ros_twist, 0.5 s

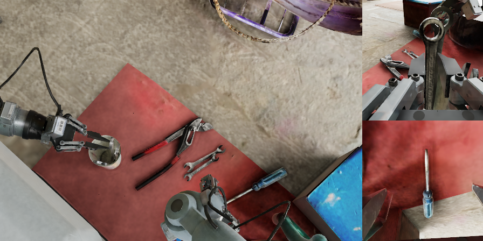R 306 -233 83, 35 -14 -93, 35 94 -1, 101. L 209 66 167, 48 -86 -20, -86 -50 8, 14. Camera 162 -209 1362, 17 15 -97, 66 -75 0

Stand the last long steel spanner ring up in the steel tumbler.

right_twist: {linear: {x: 0.000, y: 0.000, z: 0.000}, angular: {x: 0.00, y: 0.00, z: 0.00}}
right_gripper: {position: 0.101}
left_twist: {linear: {x: 0.014, y: 0.008, z: -0.017}, angular: {x: -0.06, y: 0.11, z: 0.00}}
left_gripper: {position: 0.010}
